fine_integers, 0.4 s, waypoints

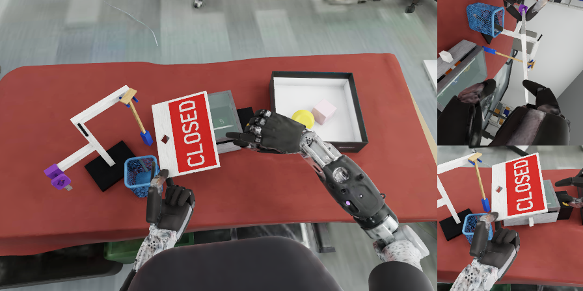R 388 -82 229, 43 86 -29, -11 37 92, 39, tips 19 6 142, 21 70 146, 4 36 88, -12 31 84, -31 31 83. L 348 74 194, 97 1 23, 23 -29 -93, 5, tips 14 29 138, 12 58 142, 15 37 84, 30 31 80, 47 27 75. Camera 98 -6 766, 46 -7 -89, -16 -99 -1
38778,-8229,22864,2162,22247,15413,3874,1936,580,14176,2139,7013,14597,426,3619,8759,-1216,3080,8409,-3073,3051,8291,34830,7447,19418,-12254,8946,-15382,498,1372,2853,13824,1194,5793,14213,1454,3697,8402,2966,3071,7997,4669,2695,7514

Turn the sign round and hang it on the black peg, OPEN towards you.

38783,-8239,22913,2179,22231,15446,3620,1937,522,14177,2142,7037,14600,427,3620,8755,-1216,3080,8408,-3072,3052,8290,34445,6789,16345,-14124,9294,-15145,0,1372,2831,13830,1194,5793,14213,1454,3697,8402,2965,3072,7994,4669,2695,7514
